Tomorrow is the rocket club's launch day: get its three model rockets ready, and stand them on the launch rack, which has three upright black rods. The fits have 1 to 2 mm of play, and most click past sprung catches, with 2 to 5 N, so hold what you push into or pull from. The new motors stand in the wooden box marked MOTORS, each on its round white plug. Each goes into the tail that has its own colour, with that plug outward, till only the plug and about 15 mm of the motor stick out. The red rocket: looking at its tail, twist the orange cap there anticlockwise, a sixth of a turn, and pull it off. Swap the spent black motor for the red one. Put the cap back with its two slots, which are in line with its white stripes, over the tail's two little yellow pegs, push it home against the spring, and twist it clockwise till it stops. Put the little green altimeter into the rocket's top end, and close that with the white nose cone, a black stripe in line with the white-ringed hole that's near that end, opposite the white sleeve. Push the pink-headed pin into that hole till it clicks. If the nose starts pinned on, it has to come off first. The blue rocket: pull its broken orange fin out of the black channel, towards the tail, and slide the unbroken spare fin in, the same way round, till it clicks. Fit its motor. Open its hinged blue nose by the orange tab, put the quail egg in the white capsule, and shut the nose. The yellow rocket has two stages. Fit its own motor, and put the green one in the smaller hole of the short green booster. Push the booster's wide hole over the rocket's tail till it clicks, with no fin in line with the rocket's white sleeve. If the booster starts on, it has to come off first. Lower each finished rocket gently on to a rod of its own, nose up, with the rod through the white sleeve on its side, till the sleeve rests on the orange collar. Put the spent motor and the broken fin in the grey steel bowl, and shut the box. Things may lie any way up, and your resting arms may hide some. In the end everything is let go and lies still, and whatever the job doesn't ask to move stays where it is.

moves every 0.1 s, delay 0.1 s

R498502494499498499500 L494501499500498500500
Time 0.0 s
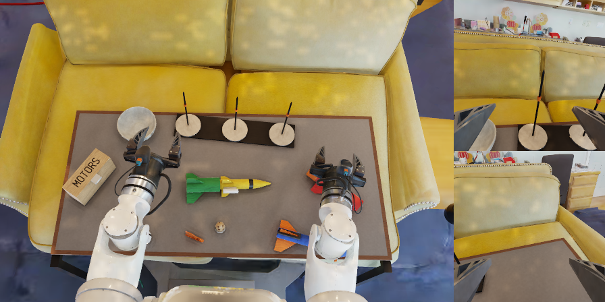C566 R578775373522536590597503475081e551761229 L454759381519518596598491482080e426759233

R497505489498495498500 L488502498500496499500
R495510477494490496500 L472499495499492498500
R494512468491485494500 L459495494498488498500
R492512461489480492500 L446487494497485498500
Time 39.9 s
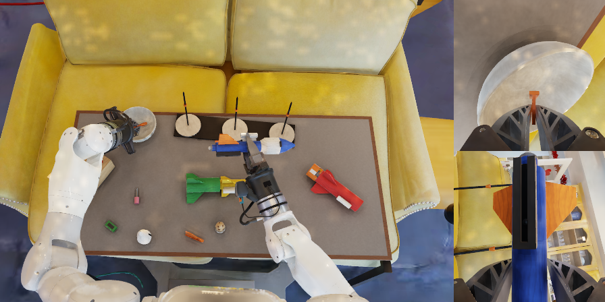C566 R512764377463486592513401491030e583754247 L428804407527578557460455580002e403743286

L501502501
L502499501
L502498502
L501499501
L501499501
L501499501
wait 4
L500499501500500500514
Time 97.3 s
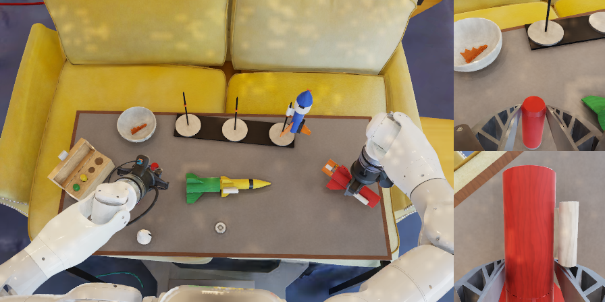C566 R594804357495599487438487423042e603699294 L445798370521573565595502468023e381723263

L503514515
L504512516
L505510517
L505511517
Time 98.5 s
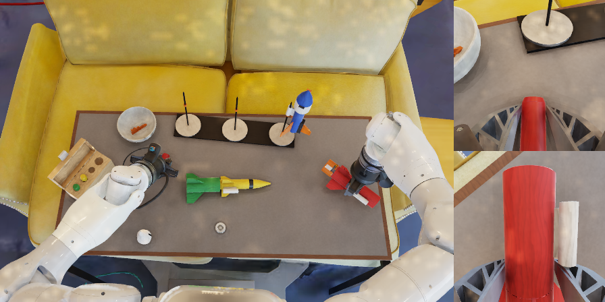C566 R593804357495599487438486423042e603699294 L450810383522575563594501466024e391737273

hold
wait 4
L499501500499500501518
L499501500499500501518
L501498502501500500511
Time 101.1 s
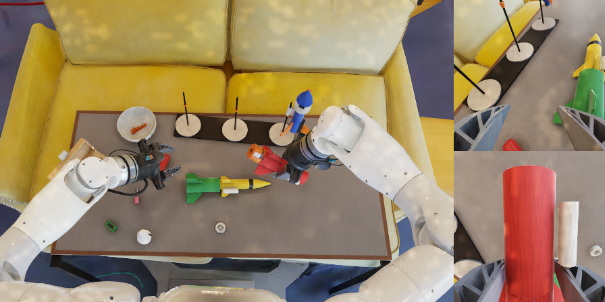C566 R532782364460592503477493403042e602698295 L463786373567560543537524410050e381718273

R449482502505492508490 L523472501510525501506
R458485501503495506490 L523471502510526501500
R472490501502497503490 L524471501510526501506
R483495500501498502490 L525469502510525501500
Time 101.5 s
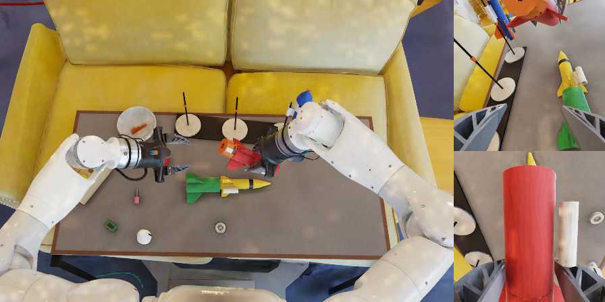C566 R514776366451587505487498401042e598699300 L472777371578557525505535406056e384721280

R493498501 L527468501509525502500
R498499501 L528466501510525502500e525505539
R500500500 L525468501509521501500e522499534
L522470501507517500500
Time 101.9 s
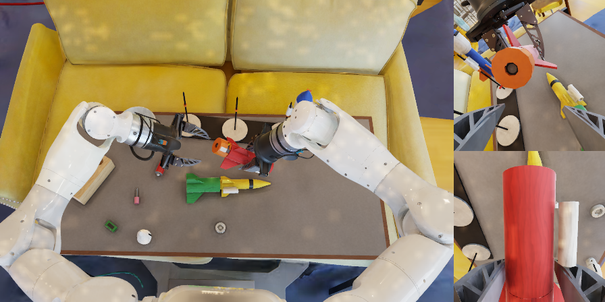C566 R510774366450587505488499401042e597699302 L484762370582557500467548419060e394724296

L515479500504512500500
L511486499502507500500
L504494500501503500500e500491506
L502497500e498492503
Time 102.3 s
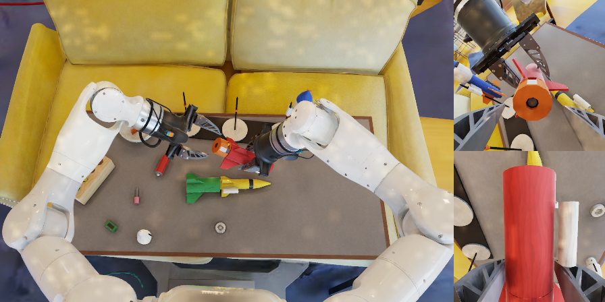C566 R510774366450586505488499401042e597699302 L490755369582557491455553428060e400722303

hold
hold
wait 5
L502502500
L505504500
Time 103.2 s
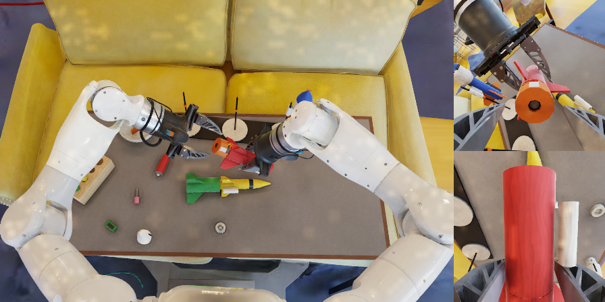C566 R510774366450586505488499401042e597699302 L490754369582557490455553428060e399720304

L507506499
L508507497e498495501
L507507497e497493501
L505507498
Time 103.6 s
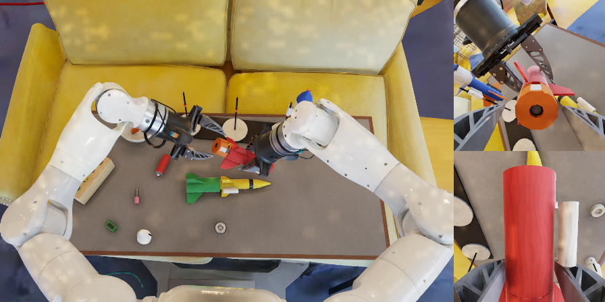C566 R510774366450586505488499401042e597699302 L492756369582556491455553428060e399720304

L504504498
L505503499
L506504499
L505504498500500500460
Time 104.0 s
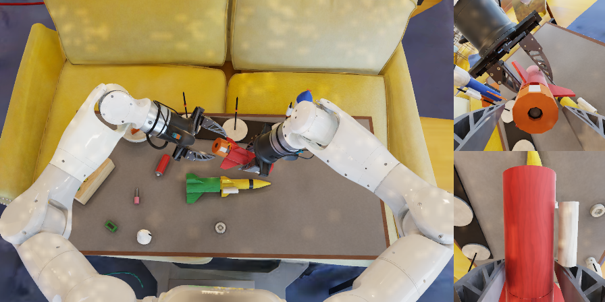C566 R510774366450586505488499401042e597699302 L494757369582556491455553428060e399719304

L502503498500500500460e498496500
L501502498500500501460e498495501
L500501499500500501460
L501501499500500500460
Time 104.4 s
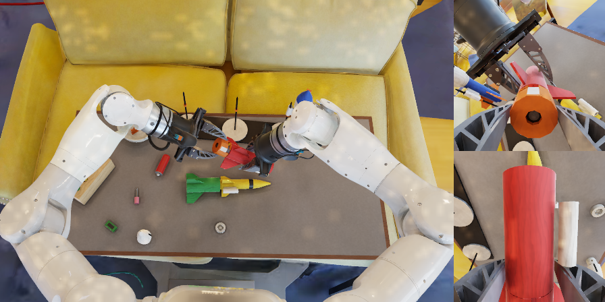C566 R510774366450586505488499401042e597699302 L494758369582557491455553428043e399718304

L501501499500501500460
hold
hold
hold
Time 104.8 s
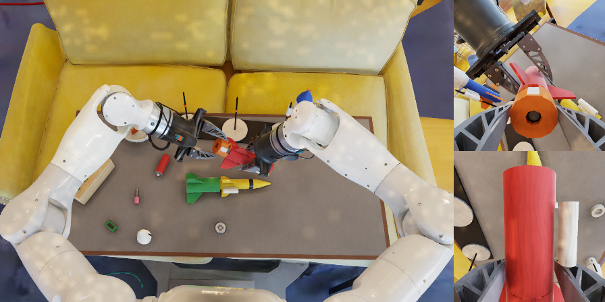C566 R510774366450586505488499401042e597699302 L494758369582557491455553428043e399719305

hold
L500501500496498500490
L500501500493495501490
L500501500489492501490
L500500499487491501490
L500501499481487502490
